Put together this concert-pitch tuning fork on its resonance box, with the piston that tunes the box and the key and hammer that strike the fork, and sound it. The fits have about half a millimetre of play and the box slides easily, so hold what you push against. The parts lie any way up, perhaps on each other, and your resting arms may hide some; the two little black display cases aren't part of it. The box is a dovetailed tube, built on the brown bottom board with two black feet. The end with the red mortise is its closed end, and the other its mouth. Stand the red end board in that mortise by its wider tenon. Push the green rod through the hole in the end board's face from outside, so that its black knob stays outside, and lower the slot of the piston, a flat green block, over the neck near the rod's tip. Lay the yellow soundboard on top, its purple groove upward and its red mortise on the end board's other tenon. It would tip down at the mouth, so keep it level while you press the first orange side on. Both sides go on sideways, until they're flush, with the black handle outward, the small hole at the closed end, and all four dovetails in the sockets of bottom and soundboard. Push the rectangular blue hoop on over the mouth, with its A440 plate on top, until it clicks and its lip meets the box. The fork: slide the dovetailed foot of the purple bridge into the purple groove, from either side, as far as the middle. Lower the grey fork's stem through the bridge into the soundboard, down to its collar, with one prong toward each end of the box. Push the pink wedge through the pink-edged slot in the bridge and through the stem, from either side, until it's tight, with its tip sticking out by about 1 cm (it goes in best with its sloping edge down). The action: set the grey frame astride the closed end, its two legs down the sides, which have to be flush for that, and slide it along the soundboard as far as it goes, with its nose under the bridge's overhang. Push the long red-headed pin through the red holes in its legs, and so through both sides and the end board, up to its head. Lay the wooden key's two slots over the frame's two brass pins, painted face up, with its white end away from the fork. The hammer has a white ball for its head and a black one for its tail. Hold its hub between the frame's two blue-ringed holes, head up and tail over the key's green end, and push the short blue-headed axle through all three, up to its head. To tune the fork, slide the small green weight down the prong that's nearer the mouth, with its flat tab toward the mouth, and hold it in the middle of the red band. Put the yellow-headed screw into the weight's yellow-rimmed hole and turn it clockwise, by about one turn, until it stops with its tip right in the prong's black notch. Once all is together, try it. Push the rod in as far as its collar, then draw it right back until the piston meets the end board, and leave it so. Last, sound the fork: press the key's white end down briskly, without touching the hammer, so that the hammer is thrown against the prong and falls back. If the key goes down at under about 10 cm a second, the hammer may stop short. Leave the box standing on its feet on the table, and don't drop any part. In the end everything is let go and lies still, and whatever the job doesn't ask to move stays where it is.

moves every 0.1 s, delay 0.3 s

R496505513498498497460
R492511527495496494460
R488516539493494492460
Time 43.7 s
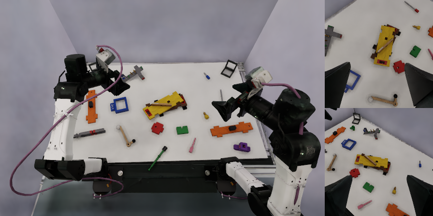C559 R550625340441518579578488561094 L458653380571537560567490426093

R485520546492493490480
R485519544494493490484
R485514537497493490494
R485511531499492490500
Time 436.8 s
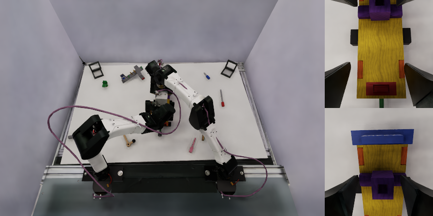C559 R499717408504588547600500492073 L496717379506551586600503491093

L459488491494503514500
L453493488492503517500
L451497484490505518500
L449502479488506519500
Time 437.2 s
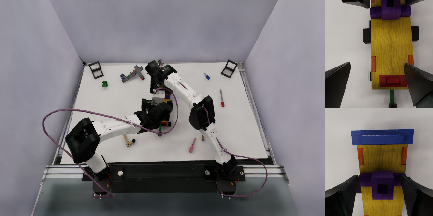C559 R499717408504588547600500492073 L488710377503553585599510490093

L447505476487506520500
L455509477487505518500
L456510477487506518500
L455512476486506518500
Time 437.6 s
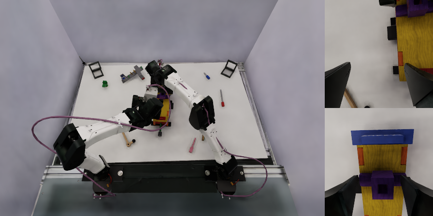C559 R499717408504588547600500492073 L477705375498556583597521488093

L453512475485506519500
L450511474484507519500
L451511474482507520500
L456514476483507518500
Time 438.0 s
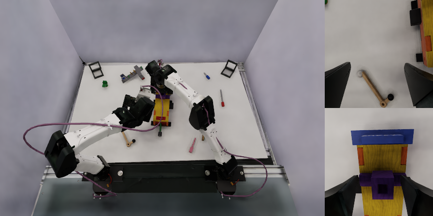C559 R499717408504588547600500492073 L464704371492561579593533484093

L456516478480508519500
L455518480478510519500
R500493496 L454519483475511520500
R499486492 L455520486474512519500
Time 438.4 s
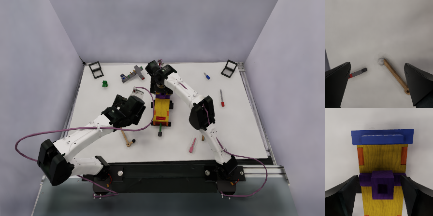C559 R499717408504588547600500492073 L451702367485567573587545477093

R499479489 L458520488473514517500
R499472485 L460520491472516515500
R496467477501501500500 L462520492471517512500
R496468469500503499500 L464520492470518510500
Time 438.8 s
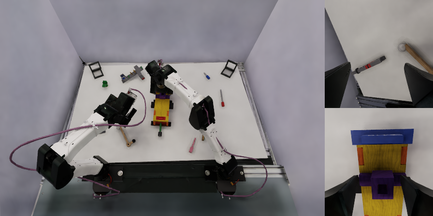C559 R499717407504589546600500492073 L436705366476575562577554465093

R495476458500505498500 L469516492473518506500
R495482453500507497500 L474513493475518504500
R498490453501508495500 L479510494479517501500
R501496455502510494500 L481511494480516499500
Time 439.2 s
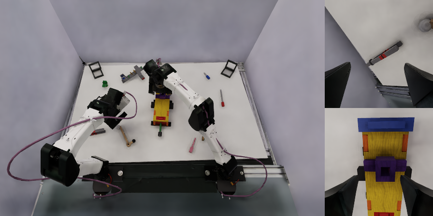C559 R496711402503589546600500494073 L422709364470584545565552445093

R505503456502511493500 L481511493480516498500
R509506456503511493500 L481512492481515497500
R509502469504510495500 L489510493484513496500
R510500471506509496500 L489510492485513495500
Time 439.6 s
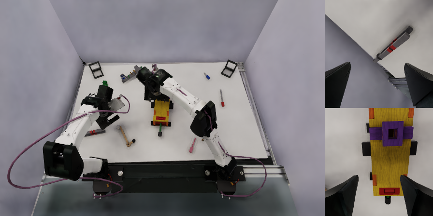C559 R493707387505589545600498491073 L413711363471590533557544430093

R511499472507509496500 L488510491485513493500
R515504464507510495500 L483511490484514492500
R510501472507508496500 L489510491486511493500
R512502473508507496500 L491511490487513491500
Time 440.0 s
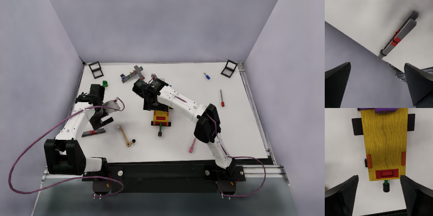C559 R494709374512589544599494486073 L406713362474594524550534420093

R516503474510508496500 L492512489487514490500
R523507467510508495500 L486512487487514488500
R518504475509507496500 L491511489488512489500
R518503478511506497500 L494511489490513488500
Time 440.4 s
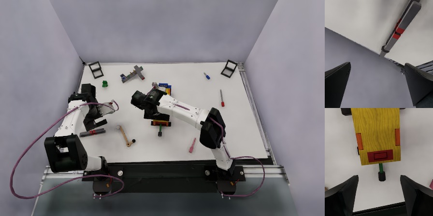C559 R496710363516587546598491483073 L400715360479596516544524414093

R520503483511506497500 L497511489491514487500
R524507481511506496500 L496511488492513486500
R521504482510505496500 L497510488492512487500
R516502489510505498500 L501509491493510488500
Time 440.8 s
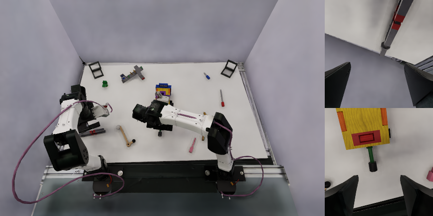C559 R500712352519585550597490479073 L393717358485598510538515409093

R512501497508504498500 L503508491494510487500
R510501503507504497500 L503508491495509486500
R507499505506503497500 L502508490496508486500
R506499505506502497500 L504508491496508487500
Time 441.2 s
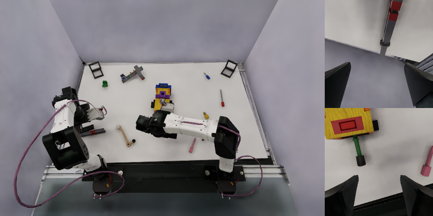C559 R505714345522582553597490476073 L388718356492599507530509405093

R506500505505502496500 L506508492497508487500
R507500504505501496500 L507508492497508487500
R507500503504501496500 L506508492497507487500
R506501502502501496500 L507507493497506488500
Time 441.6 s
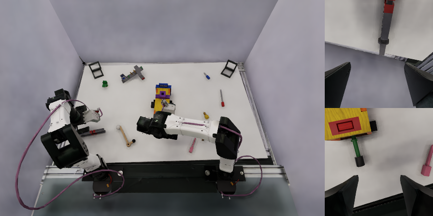C559 R505714345522581554596491475073 L385719354497600506526506404093

R505501501501501497500 L510505495497504490500
R504501500 L512505496497503491500
R503502499 L513504496497502491500
R502502499 L513504496497501492500
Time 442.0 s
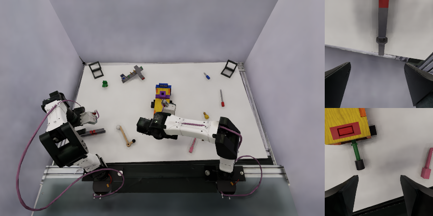C559 R506714346523578558596491473073 L383720353502600505521505402093

R501502499 L513504496497501492500
R500502499 L511504496497500493500
R499503499 L508503497498500495500
R499502500 L505501498499500497500
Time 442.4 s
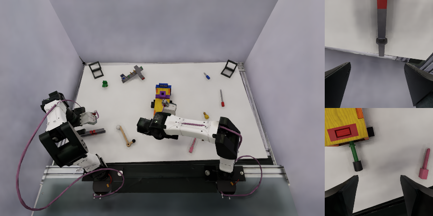C559 R507713346525578558596490473073 L384720353504600504519503402093

R498501500 L502500499
R499500500
hold
hold
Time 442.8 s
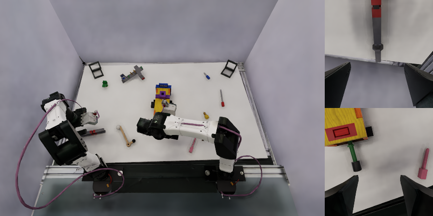C559 R507714346526578557595488473073 L386721352510599502519500402093

hold
R508505490502500500464 L499504501501500501460
R518510480505500500464 L499509501501500501460
R523512476507500500474 L500512501501500501460
R527509476510500503500 L500516500500500501485
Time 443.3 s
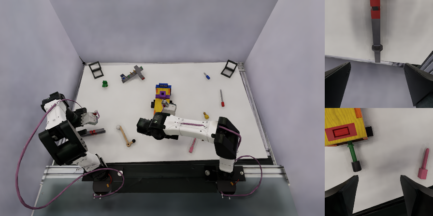C559 R507714346526578557595488473068 L386721351510599502519500402088

R525505482513501507500 L502521498499500500489
R525506486513502507500 L502521498
R526508488513502507500 L502522498
R527510490514501507500 L502522498
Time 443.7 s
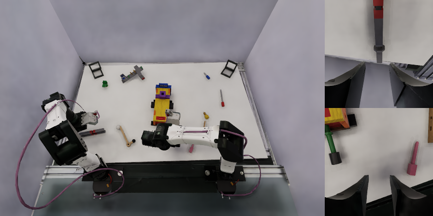C559 R517720336529574561595484475037 L386723352510599503519501402040

R527510492513501507500 L503521498
R526509494513500508500 L503521498
R520506498512500509500 L503519499
R519506500511500508500 L503518499
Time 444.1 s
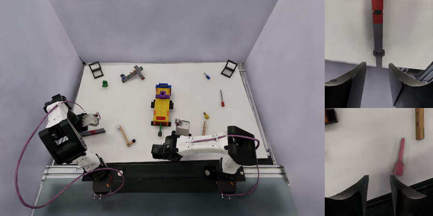C559 R526724331528569567596486474037 L386727352510599503519501402040

R515505501510500507500 L503516498
R512504501508500506500 L504515498
R508503501507500506500 L504514497
R504501502505500505500 L504515497
